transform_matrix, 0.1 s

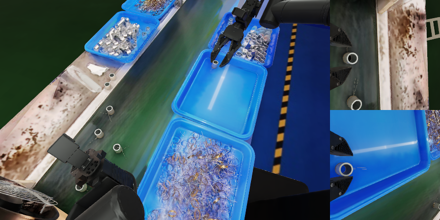R 270 -490 37, 24 67 -71, 94 -34 0, 39. L 579 93 41, 70 -12 -71, -17 -99 0, 39. Camera 282 142 596, 18 -49 -85, -94 -34 0
right matrix: 0.238 0.941 0.240 0.270 0.665 -0.338 0.666 -0.490 0.708 0.001 -0.707 0.037; gripper: 0.039
left matrix: 0.695 -0.170 0.699 0.579 -0.123 -0.985 -0.118 0.093 0.709 -0.004 -0.705 0.041; gripper: 0.039

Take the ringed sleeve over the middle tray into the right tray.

right matrix: 0.239 0.941 0.239 0.270 0.665 -0.338 0.666 -0.490 0.707 0.000 -0.707 0.037; gripper: 0.040
left matrix: 0.694 -0.174 0.699 0.586 -0.124 -0.985 -0.123 0.089 0.709 -0.001 -0.705 0.034; gripper: 0.040
